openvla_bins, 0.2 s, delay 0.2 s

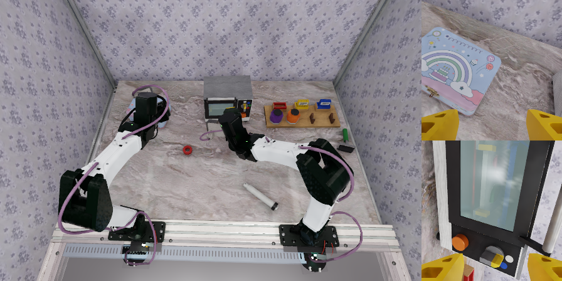R 80 -91 942, -4 -56 83, -12 -82 -56, 48. L -209 -123 911, -4 -44 90, 95 -30 -10, 50. Camera 906, -2 -53 -85

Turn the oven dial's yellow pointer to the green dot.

138 131 141 136 129 128 135 128 128 128 128 128 128 138
